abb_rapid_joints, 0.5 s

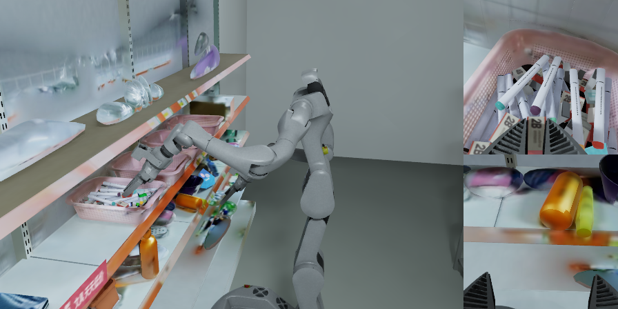R joints -103 0 0 -130 0 -56 0, 284 -227 -230, 65 0 -76, 0 -100 0, 119. L joints 42 69 10 -97 -114 56 49, 531 454 101, 69 8 -72, 23 -97 12, 20. Base. Camera -172 1831 803, 18 -92 -34, -98 -20 0
T_ROB_R: MoveAbsJ [-103.4,0.2,-0.2,-129.5,-0.4,-55.7,0.2], vmax, fine, tool0;
T_ROB_R: g_MoveTo 119.1;
T_ROB_L: MoveAbsJ [42.1,68.9,10.0,-97.3,-114.3,55.8,49.1], vmax, fine, tool0;
T_ROB_L: g_MoveTo 20.1;
Set_base [0.0,0.0,0.0];

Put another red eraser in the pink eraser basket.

T_ROB_L: MoveAbsJ [51.8,73.4,1.8,-108.5,-113.7,54.2,45.4], vmax, fine, tool0;
T_ROB_L: g_MoveTo 7.2;
Set_base [-0.1,0.1,0.0];
